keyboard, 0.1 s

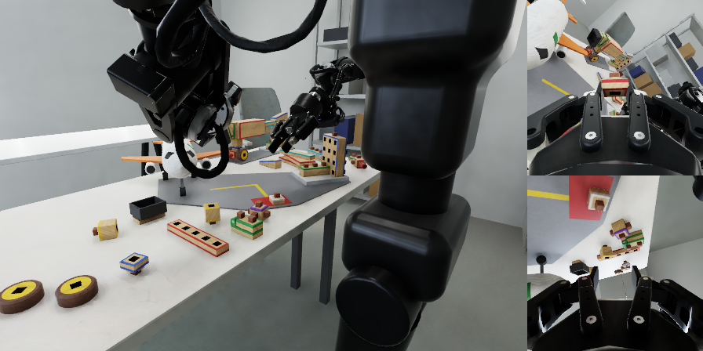R 38 148 709, -53 62 -58, 60 -20 -77, 48. L -85 66 646, 6 15 99, 60 -80 9, 31. Camera 296, 0 29 96, 100 0 0

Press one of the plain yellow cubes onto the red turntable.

R> d1 r1 s2 k3 e2 l1 x1 L> d5 f1 w3 e2 j3 x31
